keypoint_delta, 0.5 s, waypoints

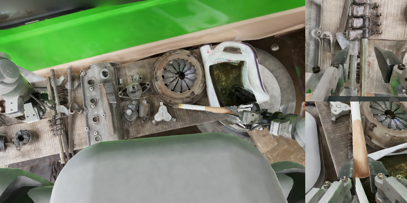R 260 1000 122, -64 71 29, 9 -30 95, 20. L -370 1009 124, 11 98 -19, -97 6 -23, 36. Camera 1120, 0 99 15, 100 0 0

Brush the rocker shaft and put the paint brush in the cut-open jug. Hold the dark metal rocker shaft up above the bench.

R500500500502494519498506481 L490513503500502499509498500
